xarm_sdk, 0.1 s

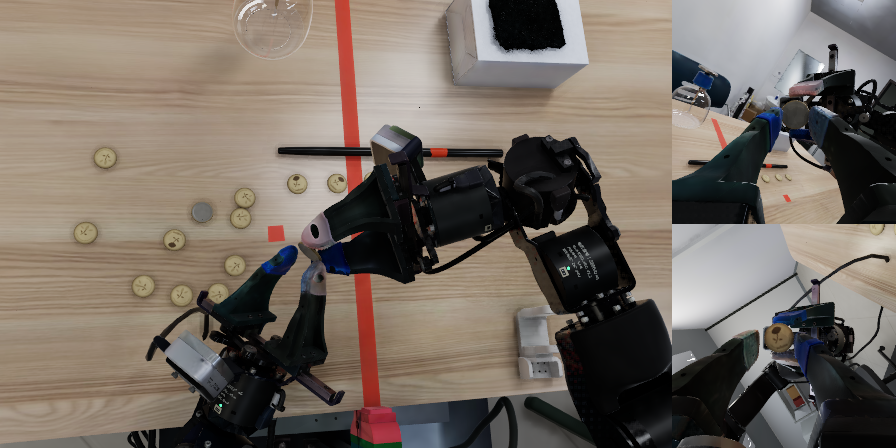R 237 98 201, -22 93 -29, -39 -36 -85, 28. L 228 107 199, 82 -38 43, -57 -62 53, 24. Camera 151 201 701, 20 -24 -95, -6 -97 23
right.set_servo_cartesian([236.8, 98.0, 201.4, -109.0, 26.1, 4.4])
right.set_gripper_position(257)
left.set_servo_cartesian([228.1, 107.0, 199.3, 50.7, -46.7, 95.6])
left.set_gripper_position(219)

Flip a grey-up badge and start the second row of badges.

right.set_servo_cartesian([234.7, 98.8, 201.4, -109.0, 26.2, 4.8])
right.set_gripper_position(108)
left.set_servo_cartesian([227.6, 106.4, 198.3, 50.9, -46.7, 95.5])
left.set_gripper_position(107)
